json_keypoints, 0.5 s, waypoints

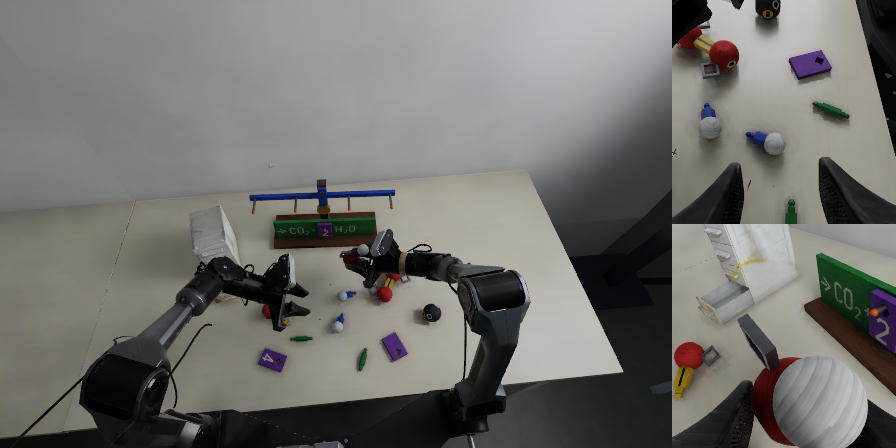R 369 -89 137, 38 85 -36, 86 -47 -19, 45. L 241 45 183, -6 -71 -70, -99 -3 11, 43. Camera -87 -25 983, 56 -3 -83, -9 -100 -3
{"right": {"points": [323.2, -191.6, 179.9, 341.0, -74.2, 143.0, 397.1, -104.6, 130.7]}, "left": {"points": [247.4, 131.1, 266.6, 209.2, 44.5, 186.3, 271.9, 46.2, 179.5]}}

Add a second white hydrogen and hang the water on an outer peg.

{"right": {"points": [364.4, -300.7, 190.9, 429.7, -202.8, 165.4, 443.6, -215.8, 159.1]}, "left": {"points": [247.5, 131.1, 266.5, 208.9, 44.5, 186.3, 272.3, 46.2, 179.3]}}
